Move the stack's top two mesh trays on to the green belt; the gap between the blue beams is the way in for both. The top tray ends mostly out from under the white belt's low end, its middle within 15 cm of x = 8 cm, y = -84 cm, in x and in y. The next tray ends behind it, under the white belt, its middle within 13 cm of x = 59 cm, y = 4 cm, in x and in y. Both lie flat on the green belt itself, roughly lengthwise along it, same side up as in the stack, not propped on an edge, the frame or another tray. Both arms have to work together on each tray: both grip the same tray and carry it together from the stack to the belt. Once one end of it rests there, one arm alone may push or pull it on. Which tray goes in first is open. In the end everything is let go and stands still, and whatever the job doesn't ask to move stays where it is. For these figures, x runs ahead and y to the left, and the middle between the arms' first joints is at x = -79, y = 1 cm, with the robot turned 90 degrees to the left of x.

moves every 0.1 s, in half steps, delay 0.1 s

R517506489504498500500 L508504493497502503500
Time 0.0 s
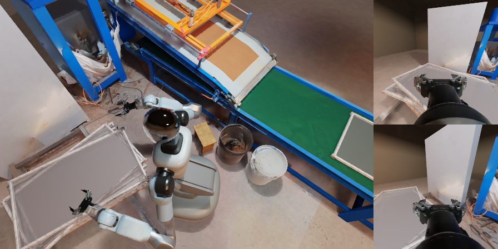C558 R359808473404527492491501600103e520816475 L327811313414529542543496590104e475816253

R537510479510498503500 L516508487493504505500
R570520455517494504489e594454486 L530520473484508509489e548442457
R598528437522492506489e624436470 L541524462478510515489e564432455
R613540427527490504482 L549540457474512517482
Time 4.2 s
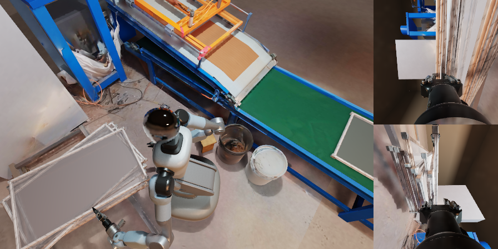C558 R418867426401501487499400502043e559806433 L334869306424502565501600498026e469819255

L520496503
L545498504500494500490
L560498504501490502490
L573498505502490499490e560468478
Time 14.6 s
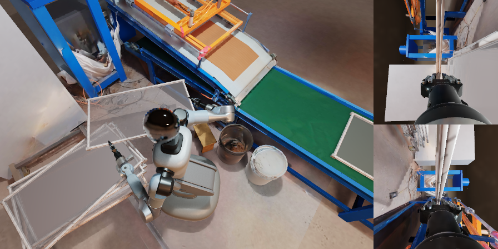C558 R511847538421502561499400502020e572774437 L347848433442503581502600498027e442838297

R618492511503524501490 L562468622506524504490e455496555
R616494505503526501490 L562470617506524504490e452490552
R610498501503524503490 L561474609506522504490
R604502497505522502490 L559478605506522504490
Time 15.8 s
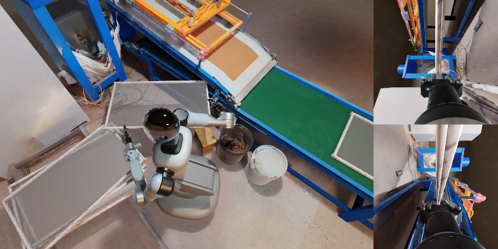C558 R549856537441500581501400500019e571782429 L367857468464502593501600498027e430836316

L504476509
L504476509
L504476509
L504476509
L503480507
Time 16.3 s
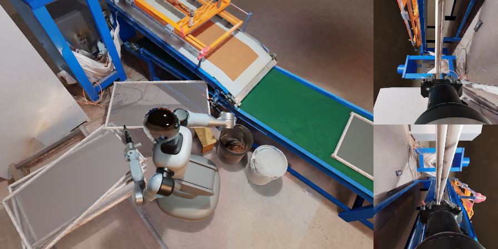C558 R549856537441500581501400500019e571782429 L367856469464502593501600498027e429835316

L503484507
L502488506
L504490505
L503494503
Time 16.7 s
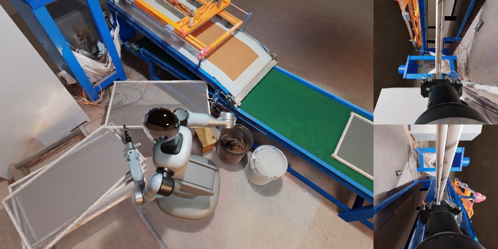C558 R549856538442500581501400500019e571783429 L367854469464501593500600499027e428835316

L501496504
L501498502
hold
hold
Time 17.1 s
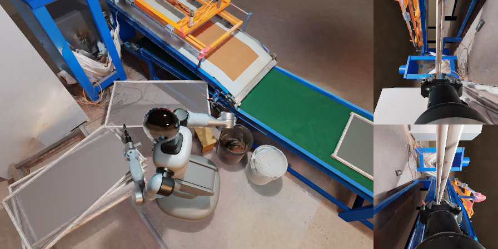C558 R549856538442500581501400500019e571783429 L368854469464500593500600500027e428835317

hold
R499504498499500498529
R499506498499500498529
R497506499500498500524
R499500503503500501508
R514496492
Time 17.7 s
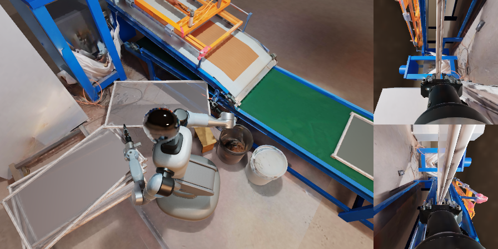C558 R550858537441502581498400501046e571783429 L368854469464500593500600500027e428835317

R530490477
R550486458
R559480448
R546446454
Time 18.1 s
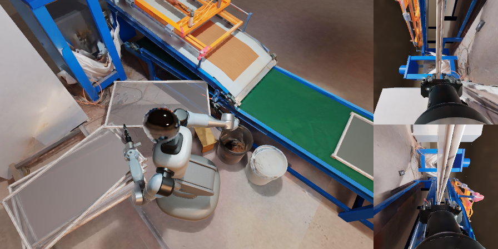C558 R558856529441501581499400501047e572780426 L368854469464500593500600500027e428835317

R527414461
R487396462501496504500
R455400458501492504500
R409420450502486506500
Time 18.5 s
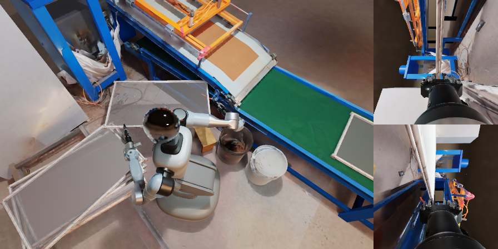C558 R558840519440502580498400502047e575765419 L368854469464500593500600500027e428835317

R378438443502482506500e503420481
R359456438502482506500e499432486
R357464434501484504500
R357472432500486504512
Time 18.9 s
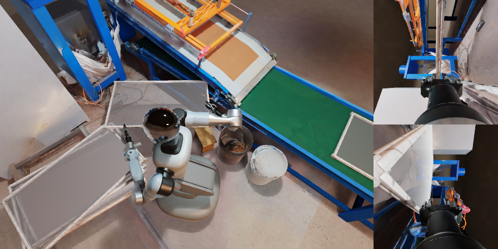C558 R534833507431502572497400501047e575751414 L368854469464500593500600500027e428835317

R357472434500488506512
R356474437500488506513e498466512
R356476437500488506507e499470530
R355482433500488504500
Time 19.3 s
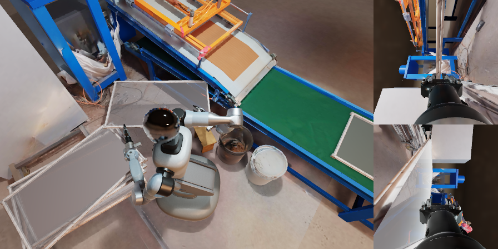C558 R506830493425502567498400500062e575746412 L368854469464500593500600500027e428835317

R357486432500490504500
R358486436500490506500e504514548
R357486439500490506500e506526573
R356492435499486507500
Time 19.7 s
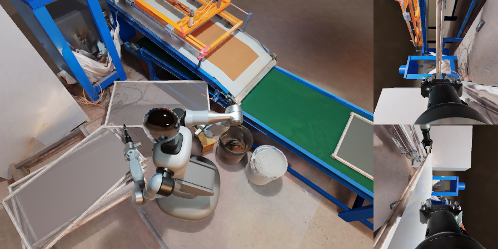C558 R479830480421502561497400500063e575749419 L368854469464500593500600500027e428835317

R356492435499488507500
R358498441499488507500e496586555
R358500441499488507500e491602559
R362510441500488504500
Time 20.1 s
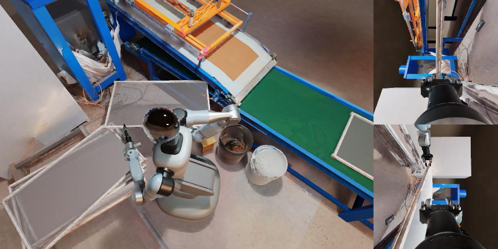C558 R450833466415503553497400500063e574765428 L368854469464500593500600500027e428835317

R366512446500492506500
R389528458499496507500
R410546469499498507500e461622466
R452568487e467592455
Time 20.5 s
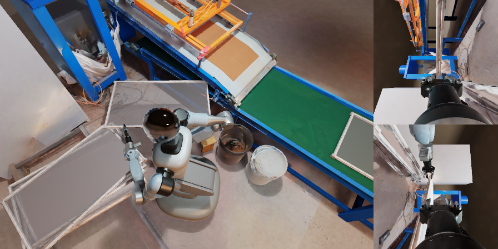C558 R428841456413501550499400500063e569787430 L368854469464500593500600500027e428835317

R483578500
R499562520500506500500
R501538534500510500500
R503510555501514502500
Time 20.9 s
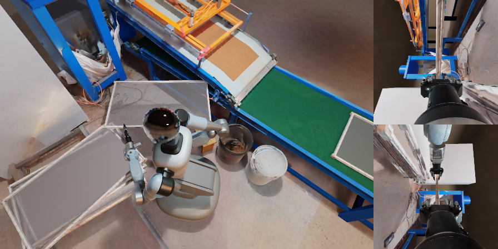C558 R426854459415502553499400501063e564799425 L368854469464500593500600500027e428835317

R503500568503516501500
R502494559503514501500
R502494549501512502500
R501494530501508502460
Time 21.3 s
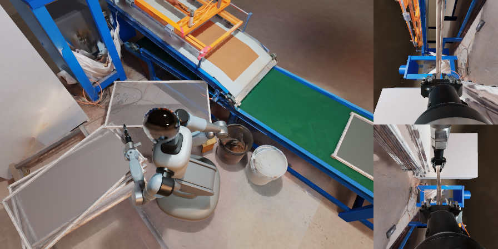C558 R427855469420502560499400501063e563802423 L368854469464500593500600500027e428835317

R499492513501504502460
R500494504501502502460
R500492504501500502466
R500494504499500503473
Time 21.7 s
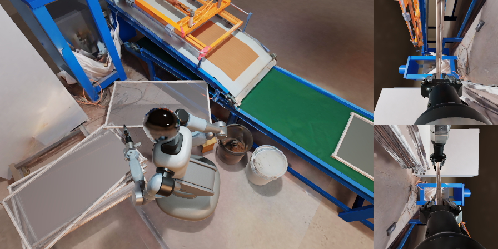C558 R427854471421501562499400500027e562803423 L368854469464500593500600500027e428835317

R500494504499500503473
R500494504501500502474
R500496504
R500496504
R499496503
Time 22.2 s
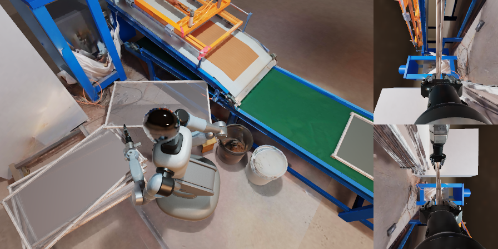C558 R427854471421501561500400501026e562803423 L368854469464500593500600500027e428835317

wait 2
R501500502 L500500500500500500526
R500502500 L500502500500500500526
R500504500 L500506500500500500522
L497514499498500501507
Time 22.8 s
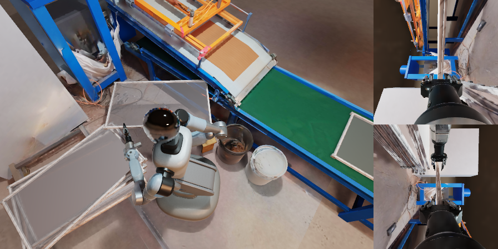C558 R427855471421501562499400501026e562803423 L368853470465499594500600501050e428834316

R497498497 L502514484e486492482
R497500497 L510514470e486492465
R486500512501502502490 L522514442
R475498525 L529510422
